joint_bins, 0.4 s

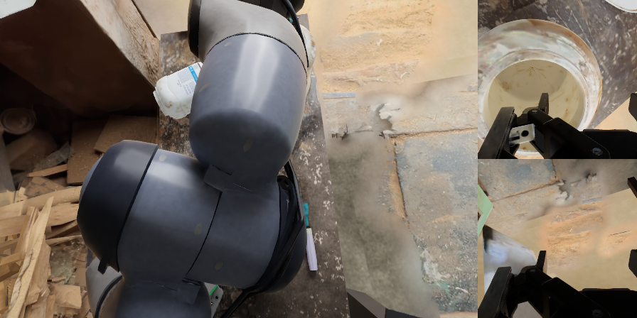R joints -2 -62 -8 -158 -5 125 -5, 349 -361 408, 47 -1 -88, 1 100 0, 88. L joints -49 35 49 -93 -17 119 26, 679 229 221, 6 19 -98, 42 89 19, 88. Camera 199 99 855, 21 18 -96, 23 -97 -13

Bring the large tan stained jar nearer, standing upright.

128 128 128 128 128 128 128 255 128 127 127 128 129 128 126 44
